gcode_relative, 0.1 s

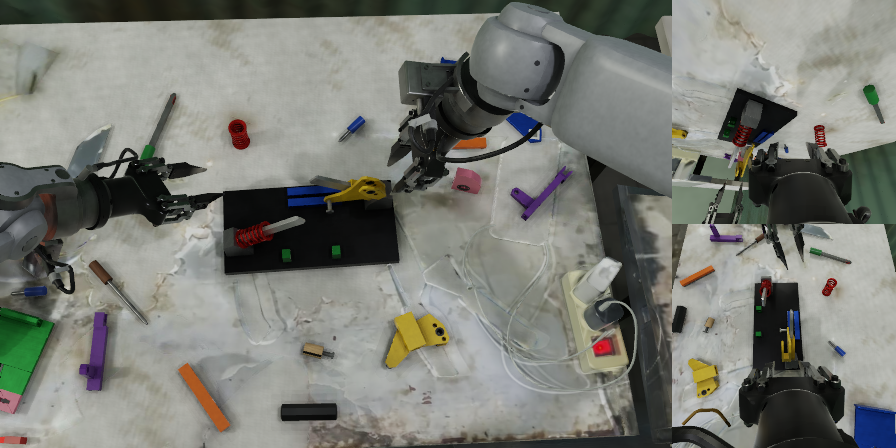R 511 -104 128, 0 35 -94, 100 2 1, 41. L 534 154 83, 38 -68 -62, 84 53 -6, 47. Camera 119 -7 996, 35 -2 -94, -5 -100 0

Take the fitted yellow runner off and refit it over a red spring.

T1 G91 G1 X-0.5 Y0.0 Z0.0 A-0.1 B0.1 C0.0 S40.3
T2 G91 G1 X15.1 Y-3.1 Z-2.3 A1.2 B0.4 C5.0 S48.4
